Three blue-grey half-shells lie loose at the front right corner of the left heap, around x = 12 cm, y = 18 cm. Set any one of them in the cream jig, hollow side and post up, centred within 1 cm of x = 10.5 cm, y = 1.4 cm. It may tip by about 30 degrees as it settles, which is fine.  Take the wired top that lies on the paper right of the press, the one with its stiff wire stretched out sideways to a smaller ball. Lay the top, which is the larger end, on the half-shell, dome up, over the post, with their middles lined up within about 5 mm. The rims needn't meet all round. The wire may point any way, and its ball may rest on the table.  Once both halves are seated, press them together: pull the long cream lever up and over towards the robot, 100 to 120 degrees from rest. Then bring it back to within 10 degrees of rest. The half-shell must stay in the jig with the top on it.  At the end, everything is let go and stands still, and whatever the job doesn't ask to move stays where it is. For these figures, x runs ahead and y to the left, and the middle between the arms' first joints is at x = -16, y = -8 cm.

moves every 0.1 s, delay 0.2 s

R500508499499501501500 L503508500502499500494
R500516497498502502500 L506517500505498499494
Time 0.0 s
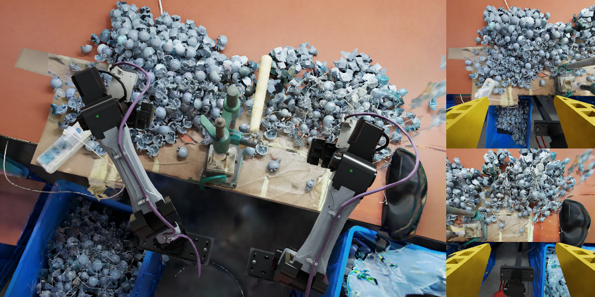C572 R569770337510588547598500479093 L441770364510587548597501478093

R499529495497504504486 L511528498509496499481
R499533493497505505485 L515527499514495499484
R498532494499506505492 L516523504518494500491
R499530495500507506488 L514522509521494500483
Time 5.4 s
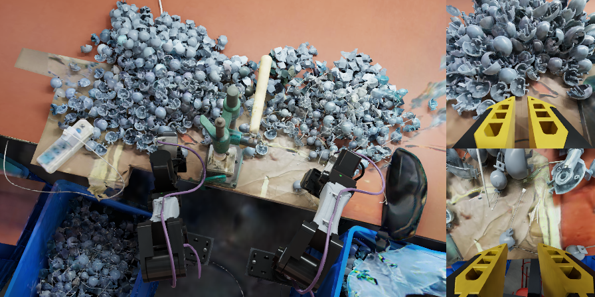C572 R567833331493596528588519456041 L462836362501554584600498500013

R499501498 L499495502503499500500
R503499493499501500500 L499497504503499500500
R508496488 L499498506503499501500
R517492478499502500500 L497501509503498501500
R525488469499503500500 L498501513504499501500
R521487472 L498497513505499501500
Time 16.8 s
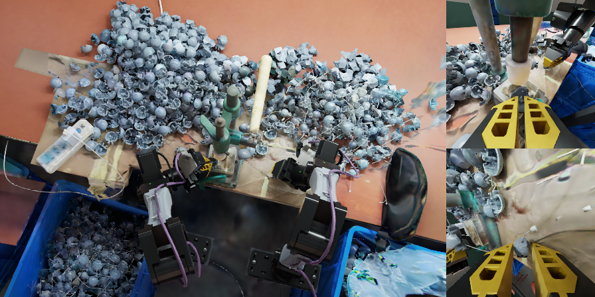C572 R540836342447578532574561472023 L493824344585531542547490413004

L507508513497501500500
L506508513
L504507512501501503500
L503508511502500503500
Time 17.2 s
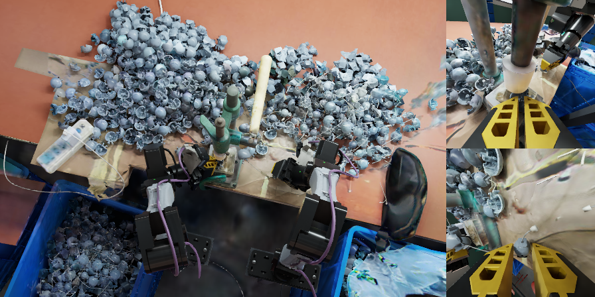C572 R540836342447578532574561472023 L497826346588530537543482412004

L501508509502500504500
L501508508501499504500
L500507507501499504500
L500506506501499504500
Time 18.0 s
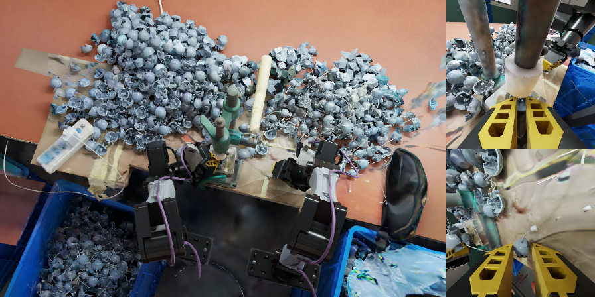C572 R540836342447578532574561472023 L498827347589529536542483411012

L500506505500499503500
L500506505500499503500
L498504504501499504500
L496504503501499504500
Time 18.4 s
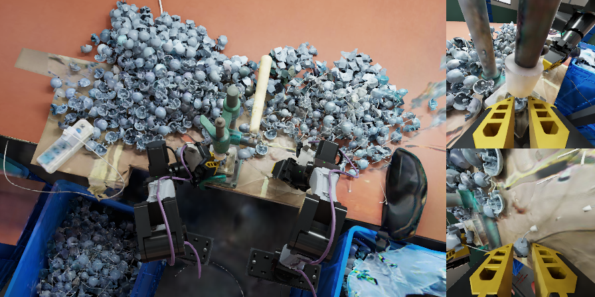C572 R540836342447578532574561472023 L498827347589529536542482411015

L490502500501499503500
L485500496501499503500
L478499492502497505500
L478499486503497505500
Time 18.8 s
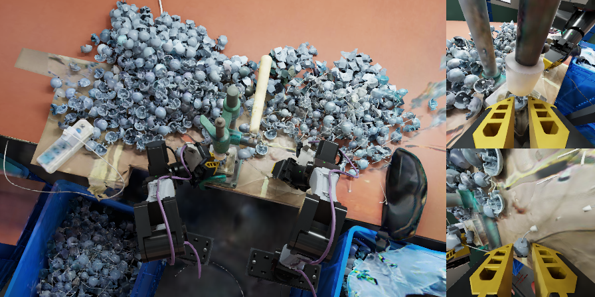C572 R540836342447578532574561472023 L497827347588531537543483411015

L486498485502499504500
L489498484503500504500
L490498486503500504500
L489498487504498505500
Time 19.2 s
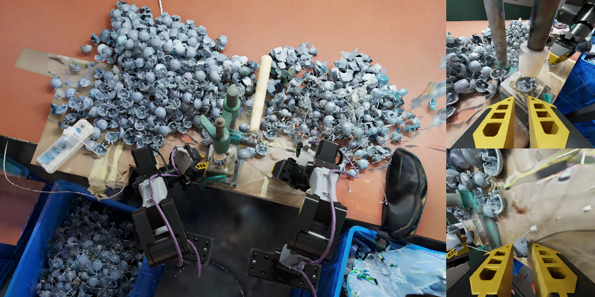C572 R540836342447578532574561472023 L489827346584534543549488414015

L491498489503498505500
L493499490503499504500
L495501491501500503500
L495502492500499503500
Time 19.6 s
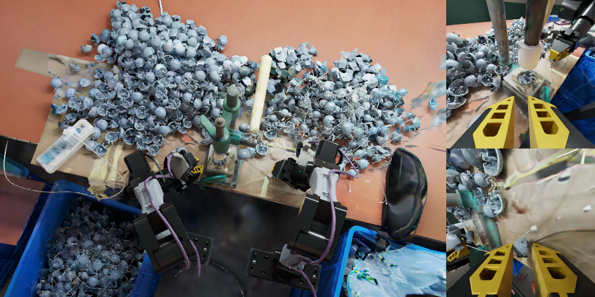C572 R540836342447578532574561472023 L485826344581536547552494415015

L494501493500499503500
L493501493500498504500
L494500493500499504500
L497500495500500503500
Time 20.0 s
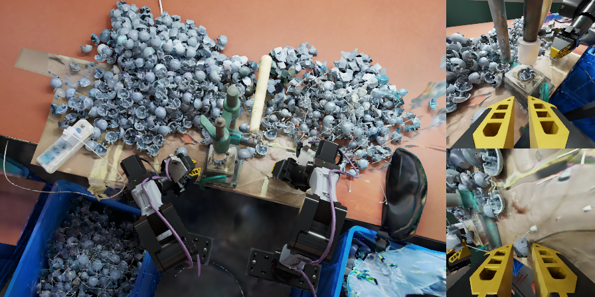C572 R540836342447578532574561472023 L483827343579536549554496416015

L499501496
L499501496
L499501497
L499502497
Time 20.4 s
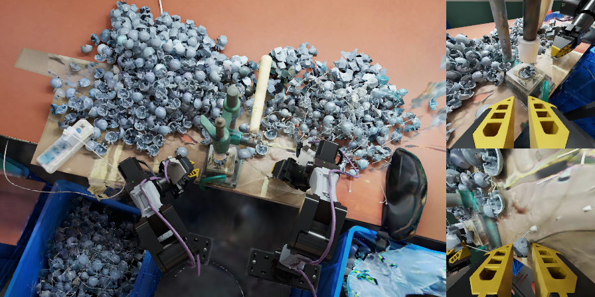C572 R540836342447578532574561472023 L482826342578537551555498417015

L500502497
L500502497
L500502497
L500502497
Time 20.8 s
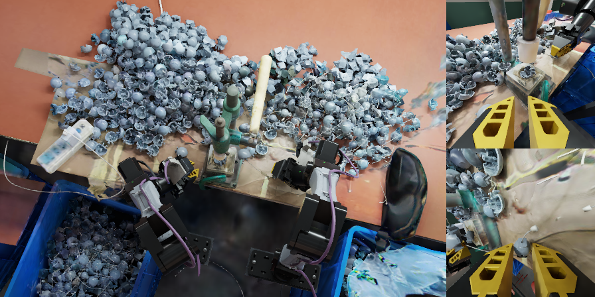C572 R540836342447578532574561472023 L481826342578537551555499416015

L500502497
L500502498
L499501498
hold
hold
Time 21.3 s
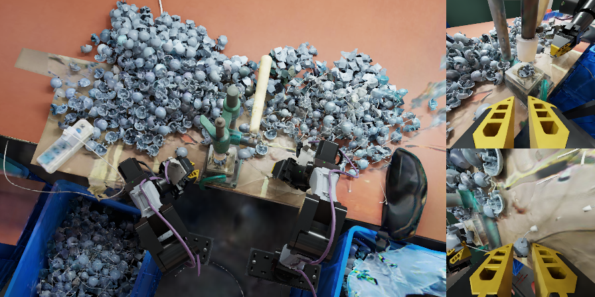C572 R540836342447578532574561472023 L482827341578538550555498416015

hold
hold
R495500499499498500500
R491500498498496500500
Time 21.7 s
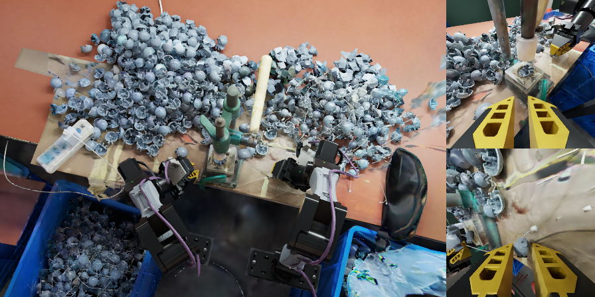C572 R540836342447578532574561472023 L481827341578538550555498416015

R481501498496493500500
R475502496494491501500
R480503494494493501500
R483503493494496500500
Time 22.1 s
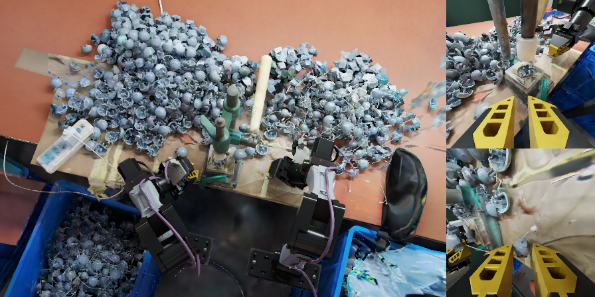C572 R536836343445578529575561476023 L481827341578538550555498416015

R485502494494498500500
R486502496495498500500
R488502498496499500500
R492502499496501499500
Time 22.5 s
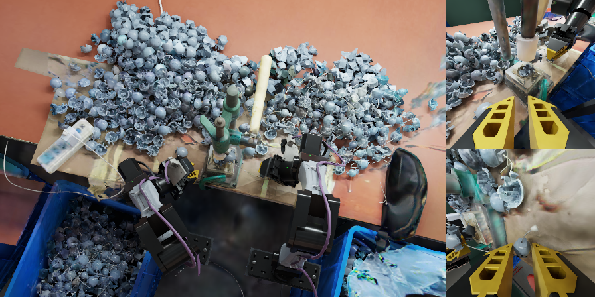C572 R530836343442579522576562480023 L481827341578538550555498416015

R492502500497501499500
R494502502
R495504503
R496505504
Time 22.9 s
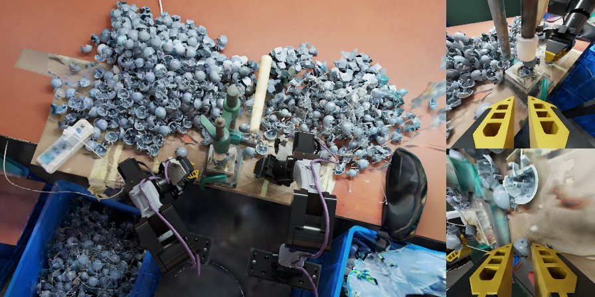C572 R526836342441579519576562480023 L481827341578538550555498416015

R498506503
R501506502
R503506501499501497500
R503505500499501497500
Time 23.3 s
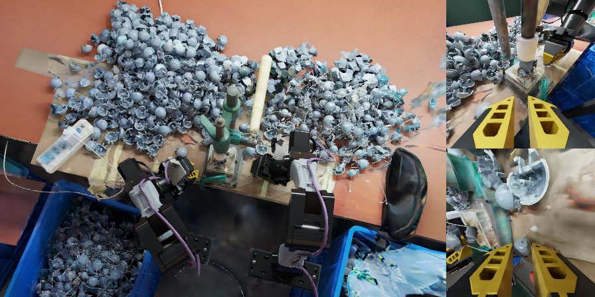C572 R524837343441579519576562479023 L481827341578538550555498416015

R503505499499501497500
R503504500
R503504500
R503504500
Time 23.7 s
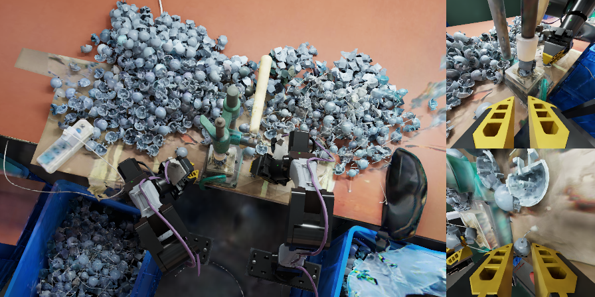C572 R523837343441579519576562479023 L481827341578538550555498416015

R504504500
R504504500
R503504500
R503504499
R503503499
R503503499
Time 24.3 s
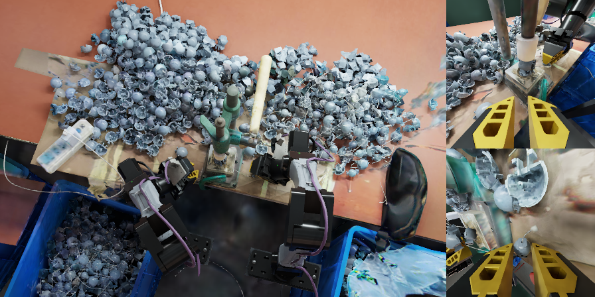C572 R524837343442579519576561479023 L481827341578538550555498416015

R503503499
R503503499
R503503499
R503503499
R502503499
R502502499
R501502499
R500502499
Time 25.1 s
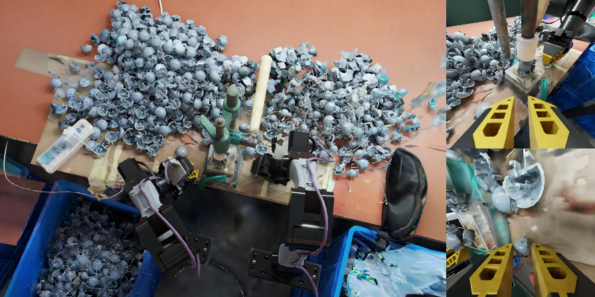C572 R524838343443580519577560478023 L481827341578538550555498416015

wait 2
R500501498
R500501498
R500501498
R500502498
R500503498
R501503498
R501504498
R501504497499500500514
R501504497499500500509
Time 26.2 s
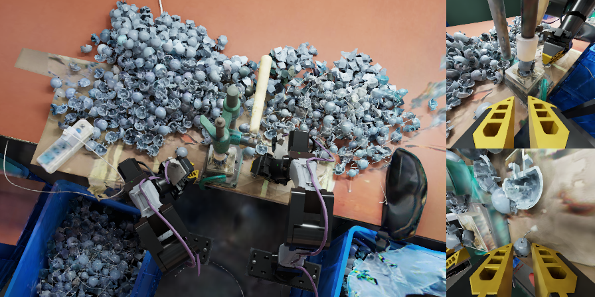C572 R524838344443580519577560478023 L481827341578538550555498416015

R501503497
R501503497
R501503497
R501503497
